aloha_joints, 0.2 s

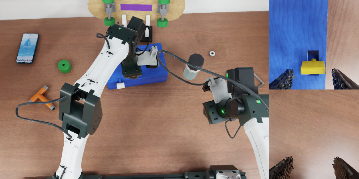R joints -1 66 60 -70 -5 -16, 224 -236 174, 26 8 -96, 28 -96 0, 48. L joints -27 132 123 -76 6 57, 409 20 109, 2 -13 -99, -100 -10 -1, 48. Camera 23 20 891, 37 0 -93, -3 -100 -1
[-0.478, 2.312, 2.145, -1.331, 0.106, 0.988, 0.53, -0.013, 1.148, 1.052, -1.219, -0.087, -0.282, 0.52]

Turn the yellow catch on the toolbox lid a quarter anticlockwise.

[-0.480, 2.321, 2.124, -1.308, 0.109, 0.967, 0.53, -0.013, 1.148, 1.052, -1.219, -0.087, -0.282, 0.52]
